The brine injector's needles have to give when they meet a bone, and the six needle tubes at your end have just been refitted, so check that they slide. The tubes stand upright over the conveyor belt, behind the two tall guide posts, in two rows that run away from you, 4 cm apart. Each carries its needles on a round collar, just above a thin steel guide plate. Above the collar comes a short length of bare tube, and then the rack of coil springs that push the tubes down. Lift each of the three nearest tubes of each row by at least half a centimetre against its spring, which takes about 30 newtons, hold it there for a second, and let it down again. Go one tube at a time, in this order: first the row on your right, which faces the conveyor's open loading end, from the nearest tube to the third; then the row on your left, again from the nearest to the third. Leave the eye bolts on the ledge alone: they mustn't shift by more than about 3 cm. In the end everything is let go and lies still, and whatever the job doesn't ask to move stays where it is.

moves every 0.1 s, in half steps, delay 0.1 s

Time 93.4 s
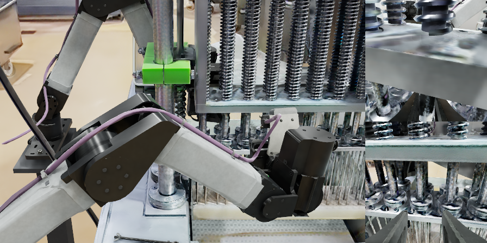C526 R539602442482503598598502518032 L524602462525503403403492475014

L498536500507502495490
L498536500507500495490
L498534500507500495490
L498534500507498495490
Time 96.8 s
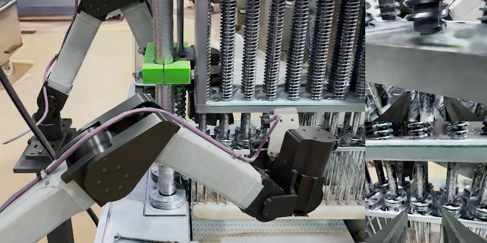C526 R539602442482503598598502518032 L524604462524504403403498476031

L499494504
L494494527498492500500
L489496553498484500500
L493496570498480500500
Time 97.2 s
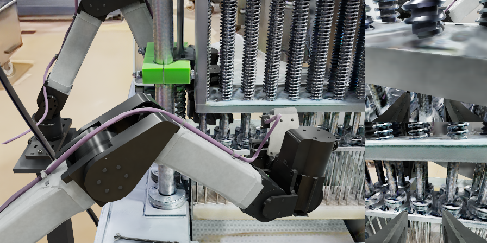C526 R539602442482503598598502518032 L523604462525504403403497475031

L506486577501478496500
L509476556501484492500
L518474533501492492500
L526474520501496492500
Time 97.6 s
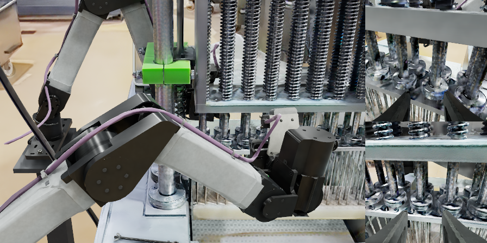C526 R539602442482503598598502518032 L523606473535504406407494465031

L532474518501498492500
L536478519501498492500
L530488518
L524498513
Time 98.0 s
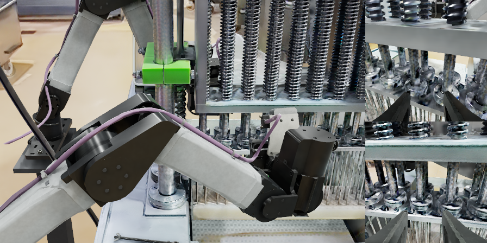C526 R539602442482503598598502518032 L527603474536503407407499464031

L523498509
L525496507
L525494505500502502500
L520494505
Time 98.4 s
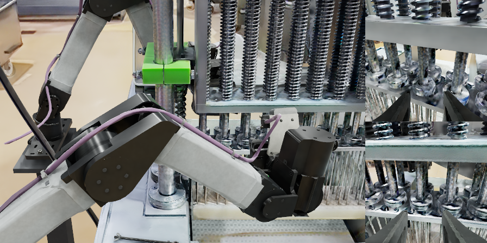C526 R539602442482503598598502518032 L530604474536503407407499464031

L514494502
L506496503
L506496503
L506496503
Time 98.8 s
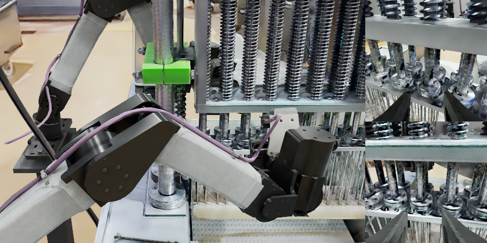C526 R539602442482503598598502518032 L531604475536503407407498464031

L506494503
L504496503
hold
hold
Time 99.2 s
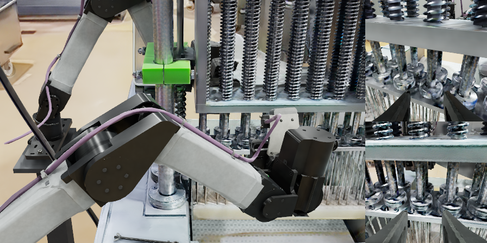C526 R539602442482503598598502518032 L532603475536503407407497464031

hold
L502498482500506498500
L507498465500510498500
L507500467500508500500
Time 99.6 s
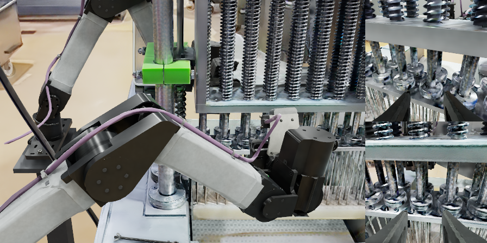C526 R539602442482503598598502518032 L533603475535503406406498465031

L505500460500510500500
L505502466500508502500
L508500469500508500500
L506502471500508502500
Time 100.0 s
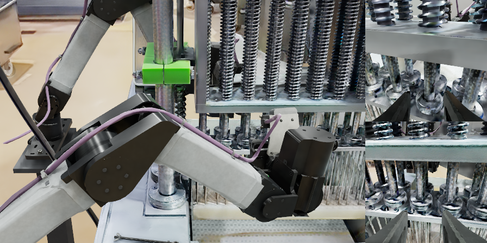C526 R539602442482503598598502518032 L534603469530503405405498470031

L503502478
L502502482
L502502482500504500500
L505500480
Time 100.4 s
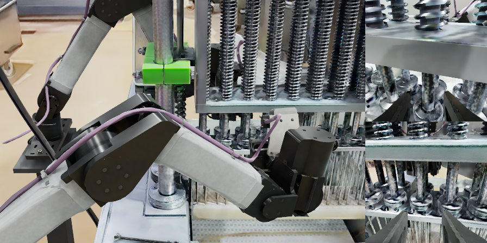C526 R539602442482503598598502518032 L534603466527503404404498473031

L505500478500506500500
L503500480
L502502486
L499502492
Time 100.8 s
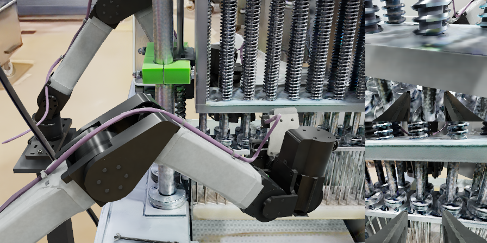C526 R539602442482503598598502518032 L535603463525503403403498475031

L499502496
hold
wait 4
L500500498500500502468
L500500498500500502468
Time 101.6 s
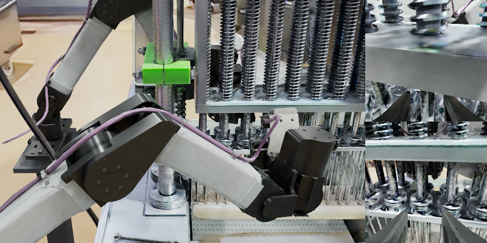C526 R539602442482503598598502518032 L535603462524503403403498476022

L502500500500500502488
L502502500500498500488
L502500500500498500488
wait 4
L500484500498500498490
L500466500497500496490
L500466500
L500468500
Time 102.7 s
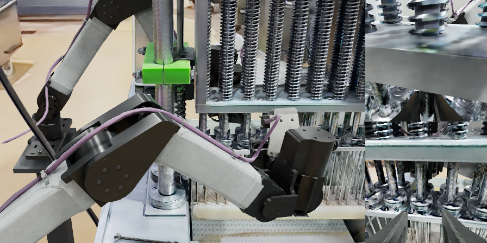C526 R539602442482503598598502518032 L535603462524503403403498476012

L500468500
L500468500
L500468500
L500468500
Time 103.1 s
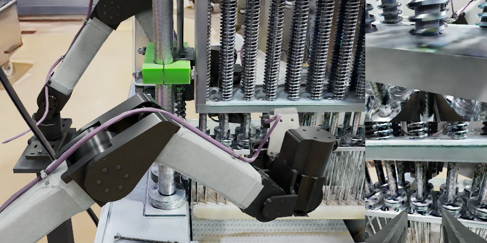C526 R539602442482503598598502518032 L535603462524503403403498476012

L500468500
L500470500
L500470500
L502470500
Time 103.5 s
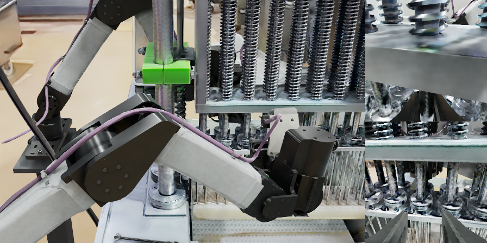C526 R539602442482503598598502518032 L535603462524502403403498476012

L502472500
L500472500
L500474500
L500474500
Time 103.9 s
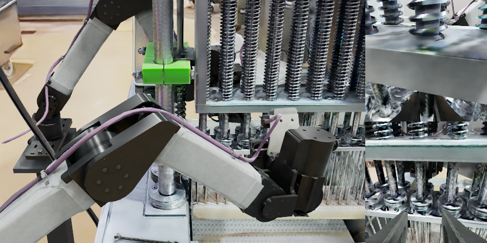C526 R539602442482503598598502518032 L535603462525502403403498475012

L500476500
L500476500
L500478500
L500478500
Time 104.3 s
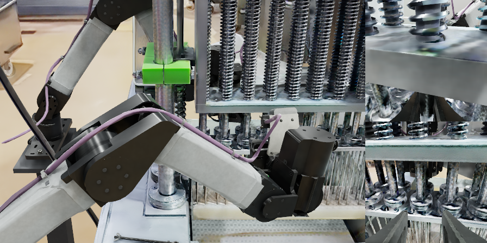C526 R539602442482503598598502518032 L535602462525502403403498475012

L500478500
L500480500
L502480500
L502482500
L502482500
L502484500
L502484500
L502486500
L502486500
L502486500
L502486500
L502486500
L502486500
L502486500
L502486500
L500486500
L502464500500500486490
L500442500499500478490
L500432500498500471490
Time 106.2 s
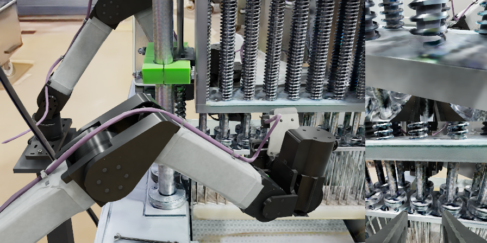C526 R539602442482503598598502518032 L535602462525502403403497475012

L500424500498500467490
L500428500499500466490
L500430500501500464490
L500440500500500468490
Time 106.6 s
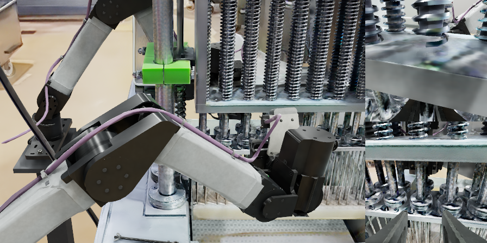C526 R539602442482503598598502518032 L535601462525501403403495475013

L500446500502500470490
L500452500502500472490
L500458500501500476490
L500464500501500478490
L500470500500500482490
L500472500500500482490
L500472500500500482490
L500470500500500482490
L500472500500500482490
L500470500500500482490
L500472500500500482490
L500470500500500482490
L500470500500500482490
L500470500500500482490
L500470500500500482490
L500470500500500482490
L500470500500500482490
L500470500500500482490
L500470500500500482490
L502488500502500486490
L502500500504500488490
L502510500503500492490
L502516500503502492490
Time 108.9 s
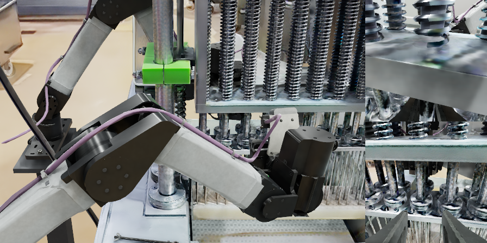C526 R539602442482503598598502518032 L535601462525502403403493475013

L502516500503502492490
L502522500505502495490
L502528500505502495490
L500532500505502495490
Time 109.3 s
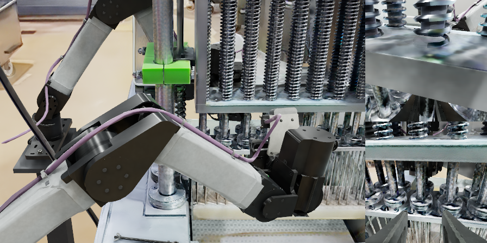C526 R539602442482503598598502518032 L535602462525502403403493475013

L500536500504502497490
L500540500506502497490
L500540500506502497490
L500540500504502497490
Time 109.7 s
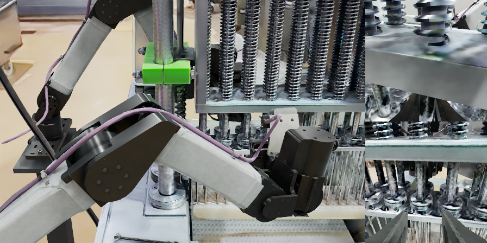C526 R539602442482503598598502518032 L535602462524503403403493476013

L500540500
L500538500
L500538500
L500538500
L500538500
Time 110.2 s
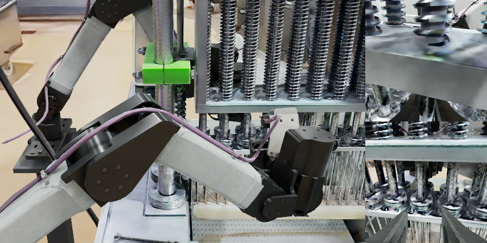C526 R539602442482503598598502518032 L535602462524503403403493476013

L500536500
L500536500
L500534500
L500532500
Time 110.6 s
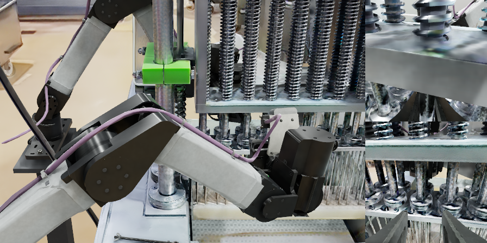C526 R539602442482503598598502518032 L535603462523504403403494476013

L500530500
L500530500
L500528500501496504490
L500528500501496506490
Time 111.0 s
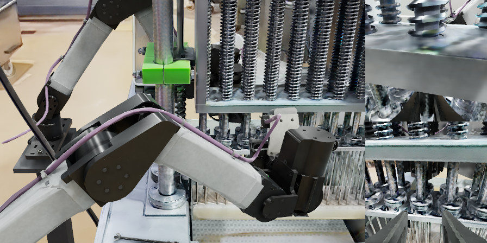C526 R539602442482503598598502518032 L535603462522503402402498478012

L500528500501496506490
L500528500501496506490
L498526500501496506490
L498526500501496506490
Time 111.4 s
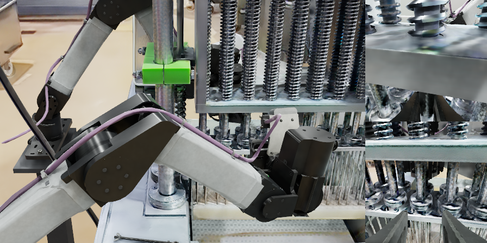C526 R539602442482503598598502518032 L535603462522503402402498478012

L498526500501496506490
L498526500501496506490
L498526500501496506490
L498526500501496506490
L498526500501496506490
L498524500501496506490
L498524500501496506490
L498524500501496506490
L500512500
L500500500500496502490
L500500500500496502520
L500502500500496502520
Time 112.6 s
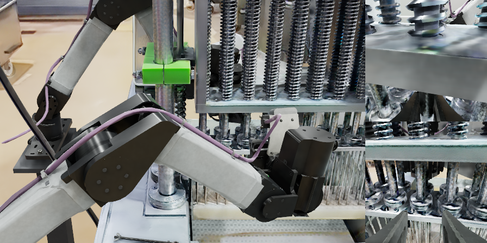C526 R539602442482503598598502518032 L535603462522503402402499478013

L498502500500496502517
L492500501
L488500500499504508500
L486500500499504508500
